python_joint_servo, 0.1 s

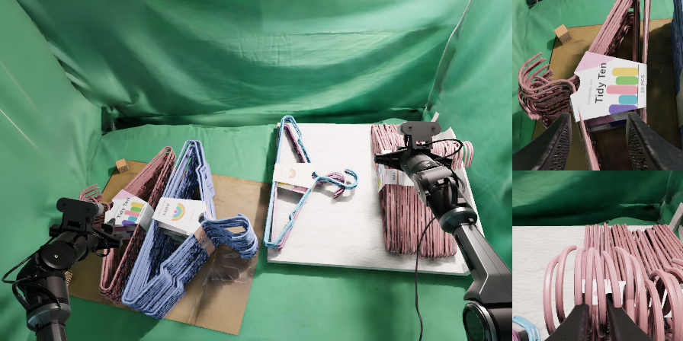R joints 3 98 -77 -16 21 17, 496 -292 221, 78 -6 -62, -8 -100 0, 10. L joints 30 66 -54 -26 39 59, 304 422 233, 74 9 -67, -10 -97 -24, 40. Camera 2 3 910, 54 8 -84, 3 -100 -8
right.servo_j([0.054, 1.713, -1.339, -0.279, 0.374, 0.294])
right.gripper.move(0.010)
left.servo_j([0.527, 1.144, -0.943, -0.452, 0.680, 1.022])
left.gripper.move(0.040)

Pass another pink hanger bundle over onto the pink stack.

right.servo_j([0.054, 1.705, -1.364, -0.259, 0.387, 0.280])
right.gripper.move(0.000)
left.servo_j([0.480, 1.082, -0.947, -0.483, 0.740, 1.123])
